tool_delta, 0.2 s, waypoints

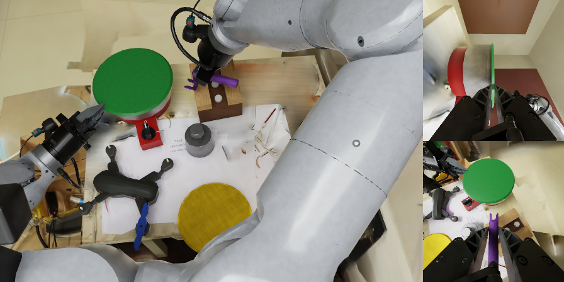R -73 702 503, -39 91 16, 35 -1 93, 17. L -305 782 471, 66 0 75, 0 -100 0, 5. Camera 876, -6 90 43, 100 7 0

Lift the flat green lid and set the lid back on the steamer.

R500500501500500500485 L500500500500500500495
